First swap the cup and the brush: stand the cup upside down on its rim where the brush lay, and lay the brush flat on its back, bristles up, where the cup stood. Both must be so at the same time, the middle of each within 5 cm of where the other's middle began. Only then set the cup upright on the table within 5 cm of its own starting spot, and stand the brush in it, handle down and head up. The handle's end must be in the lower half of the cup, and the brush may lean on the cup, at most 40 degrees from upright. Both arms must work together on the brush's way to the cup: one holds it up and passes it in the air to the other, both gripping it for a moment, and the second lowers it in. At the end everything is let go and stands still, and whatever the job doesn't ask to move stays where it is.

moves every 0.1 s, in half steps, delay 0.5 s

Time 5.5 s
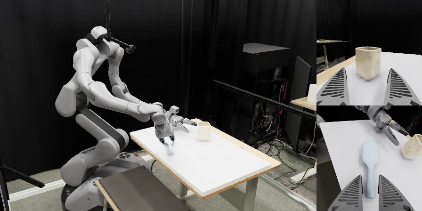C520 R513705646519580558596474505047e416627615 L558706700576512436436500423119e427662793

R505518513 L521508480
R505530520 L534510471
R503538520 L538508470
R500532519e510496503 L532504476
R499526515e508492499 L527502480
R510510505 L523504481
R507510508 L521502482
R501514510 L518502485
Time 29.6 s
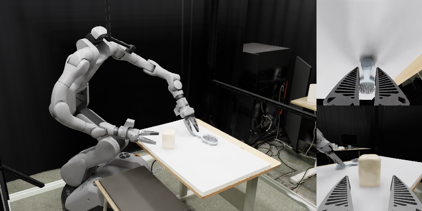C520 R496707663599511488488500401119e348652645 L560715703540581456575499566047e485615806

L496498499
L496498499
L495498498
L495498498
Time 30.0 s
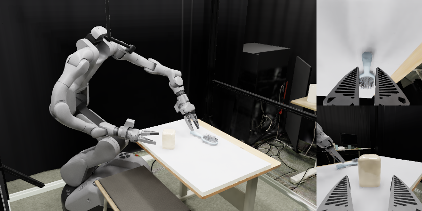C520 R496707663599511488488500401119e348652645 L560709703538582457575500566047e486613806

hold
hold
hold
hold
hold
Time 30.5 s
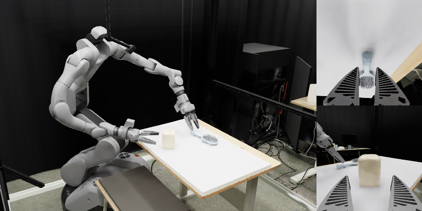C520 R496707663599511488488500401119e349652645 L560709703538582457575500566047e486613806

R515504499 L501502497
R527506497 L502504495500498500500
R542512494 L509516490
R548516492 L511526490
R540512493 L513522489
R532508493 L514516491
R528510495 L513514494
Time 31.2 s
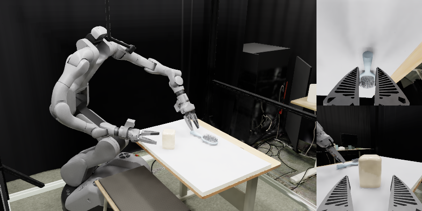C520 R498707663599511488488500401119e350652646 L560709703538582457575500566047e486613805

R526510495 L513512494
R520508495 L511510494
R516508497 L509508497
R511508496 L510508499
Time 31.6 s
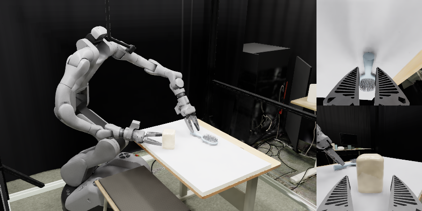C520 R506709662599511488488500401119e355655648 L560713701537582457575501567047e487614803

R511508496 L510506499
R511508496 L508506497
R508506497 L506504500
R506506498 L506506500
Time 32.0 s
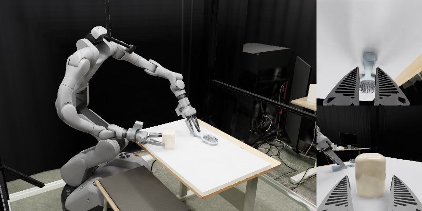C520 R511710662599511488488500401119e359657649 L562715699537582457575501567047e487615800

R508508497 L508506499
R505506496 L506504500
R503504497 L507502502
R501504497 L507502502
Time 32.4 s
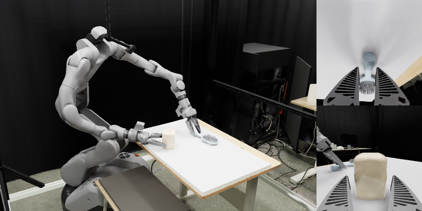C520 R512710662599511488488500401119e360658649 L562716699537582457575501567047e488615799

R501504497 L507502502
R499504498 L507500502
R499504498 L503500501
R499504498
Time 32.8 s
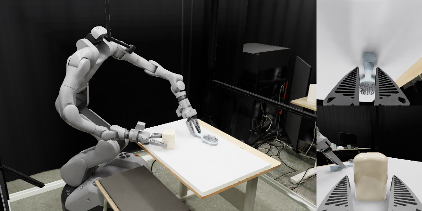C520 R513711662599511488488499401119e361658650 L562716698537582457575501567047e488615799

hold
hold
hold
hold
R500500500500500500460 L500502500500500500460
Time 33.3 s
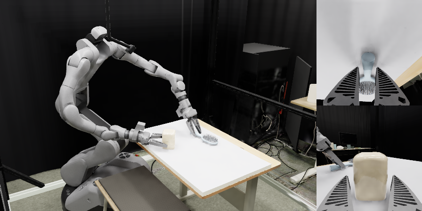C520 R514711661599511488488500401119e361658650 L563716698538582457574501567047e488615799

R500500500500500500460 L500502500500500500460
R500500500500500500460 L500502500500500500472
R500500500500500500460 L500500500500500500478
R500500500500500500460 L500500500500500500478
R500500500500500500460 L500500500500500500478
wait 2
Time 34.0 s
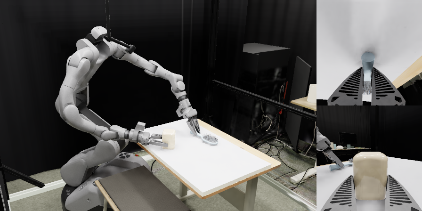C520 R513711661599511488488500401093e361658650 L563716698538582457574500567023e488615799

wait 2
R500482500 L497484503
R500464500 L496466506
R509438501494498500490 L490442508
R518426502488498502490 L486428509
R532420512477494502490 L489414518495504498490
R543420519471490502490 L490410527490506495490
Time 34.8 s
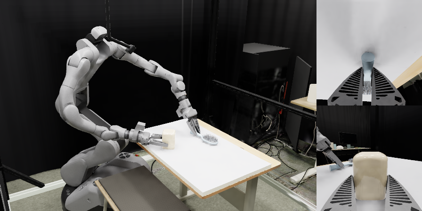C520 R514711662599512488488500401093e361657648 L564716699539582457574500567023e488615800

R543428513473490501490 L494422538484510491490
R537436508477492500490e516496484 L494440542478514486490
R527452505483496500490e511500494 L502454550478514484490
R519466506491496499490 L502464550476512485490
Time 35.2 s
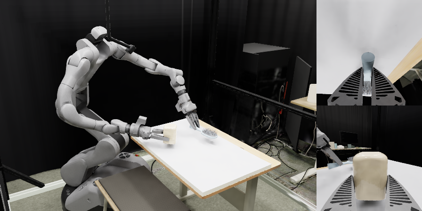C520 R516701663599513489490494401093e360655644 L562705700539581456574501567023e487612805

R510478505462494500490 L504466547476512485490
R506484500431490503490 L500468549476514485490
R505488496406488505490 L502468548476514485490
R507484489393486503490 L507468551476512487490
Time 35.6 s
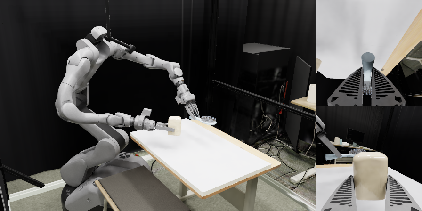C520 R523690666599514493496477403093e363654638 L561689706540572443580503560023e480605819

R509484489389486504490 L506466549476512485490
R511480483389488503490e541488473 L507464546476512485490e477518512
R513476483388488501490e552486472 L506466547476512485490e481532507
R511480483387488503490 L496480544476514487490
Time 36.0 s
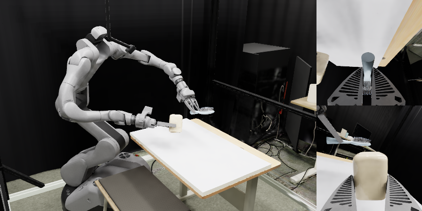C520 R523689668599515494503445417093e366652635 L562681714540555427586505551023e470600831

R516474478395490502490 L497484535480512490490
R522462473399490497490 L507474527482508489490
R534462482430492494490 L507478519487504492490
R542468492458494494490e517504505 L506480513490504495490
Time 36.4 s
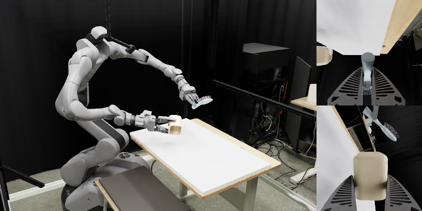C520 R523689669599515495514403481093e373649629 L564672723538537415591503541023e466601834

R549476508472492493490e504516518 L505484507492502496490
R534510526472488499490 L506482504492500496490
R545512531466488499490 L504486501
R559492530463486496490 L504492501
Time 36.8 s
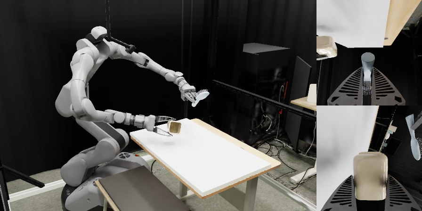C520 R523690669599516494517412544093e384645623 L563669729533523408594501534023e465607833

R564492531463486496490 L504492499
R563490529460486495490 L504490499
R564492531460486495490 L504490499
R564492531461486497490e543498513 L502492499
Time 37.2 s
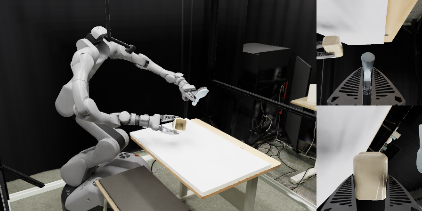C520 R532688671599512497511427567093e390646624 L563667731531518407595500532023e465609832

R564492531461484497490e541498513 L502494499
R561494530463486496490
R561494530463486496490
R562492532460486495490
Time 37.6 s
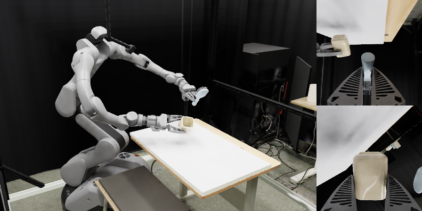C520 R543689676599511503503445583093e398646626 L563667731532518407595500532023e465609832

R561496530460486495490
R560496528465486495490
R539492520478492497490
R522506514489496498490
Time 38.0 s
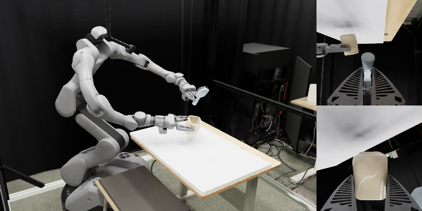C520 R554690682599511510494469595093e407645629 L563666731532517407595500532023e466609832

R514524510491496499490 Le494508502
R510530509493496498490 Le494508502
R506518511 L492518501
R501516508 L496510501
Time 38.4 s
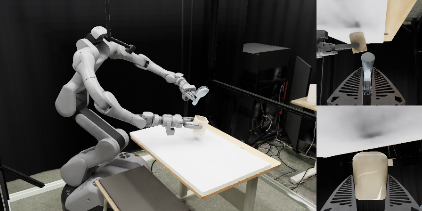C520 R566690687598513516484495599093e416643632 L564666731532517407595500532023e465610832

R500514506
R499512504
R499506504
R501504504
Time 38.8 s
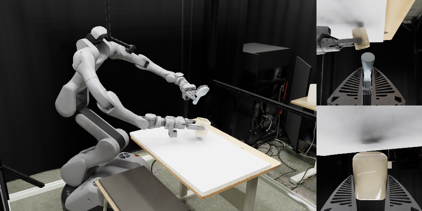C520 R568695687598513517483500599093e419644636 L563666731532517407595500532023e465610832

hold
R501502504
R501502502
R501504502
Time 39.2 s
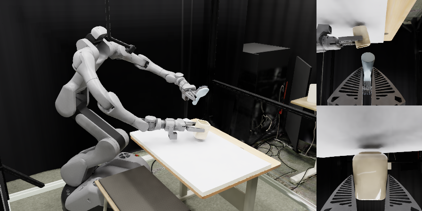C520 R568698688598513517483500598093e419646639 L564666731532517407595500532023e465610832

hold
R503496501
R501496502
R501496502
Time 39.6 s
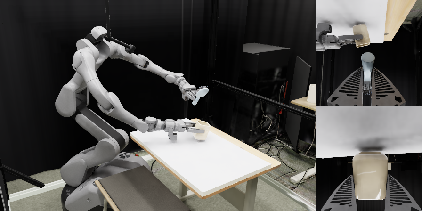C520 R568700688598513517482500598093e419647640 L564666731532517407595500532023e465610832

R501496502
R501496502
R501496502
R501496502
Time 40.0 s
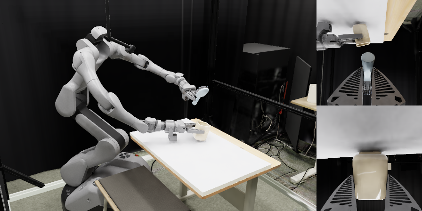C520 R568701688598513517483500598093e418647641 L564666731532517407595500532023e465610832

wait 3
R501498502498500501529
R501498502498500501529
R501500497498500501527
R501506496498500501505
R499504498
hold
hold
R484486497 L498500488
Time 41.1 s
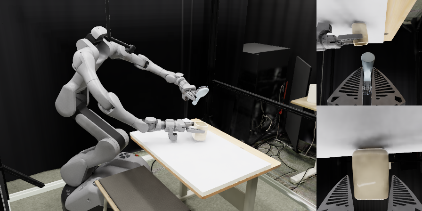C520 R568700689598512517482500598119e419647641 L564666731532517407595500532023e465610832

R471470495 L498500477
R463452490503500501500 L496498465
R459444487 L496498459
R466450488503498501500 L496496463
R477446489512496504500 L496496459
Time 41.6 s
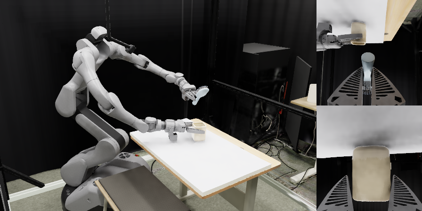C520 R568699689598513517482501598119e418646639 L564666731532517407595500532023e465610832

R482434491522496509500 L496496453
R487438494520496508500 L495494455
R495434493524494509500 L495494461
R498430494532492512500 L497496461
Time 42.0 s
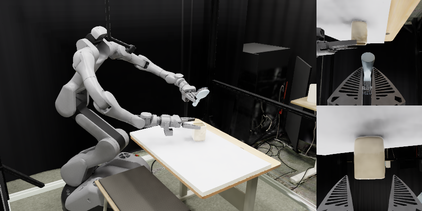C520 R560691688597513518482499598119e415641628 L563667725532518407595500533023e465611831

R502446495521496505500e484482478 L497494473
R501448496519496506500e483486481 L497492480
R494446502530492513500 L497496480
R495458498520494510500 L497496484
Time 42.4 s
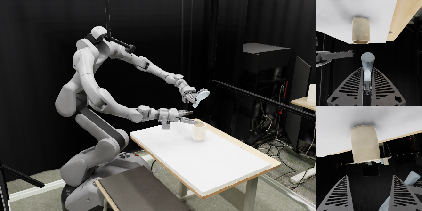C520 R556680687596516523479485597119e411634619 L563667718532518407595500533023e466613830

R499450496520494508500 L498496488
R497436499529492511500 L501496489
R501418497534492512500 L499496492
R499420496534492514500 L498496494
